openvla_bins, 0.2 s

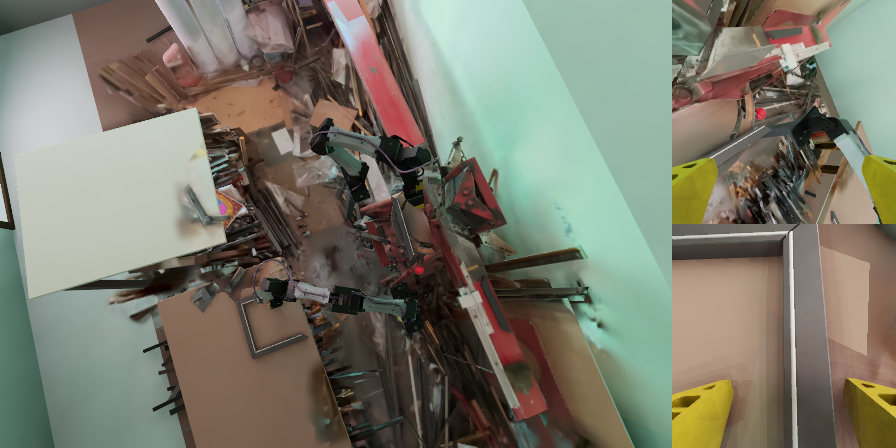R -313 327 1425, -62 37 69, -34 -92 19, 72. L 314 -92 1166, 48 79 39, -19 53 -83, 94. Camera 1397, 0 -18 -98

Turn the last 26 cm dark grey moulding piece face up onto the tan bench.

140 123 110 128 128 126 195 128 128 128 128 128 128 254
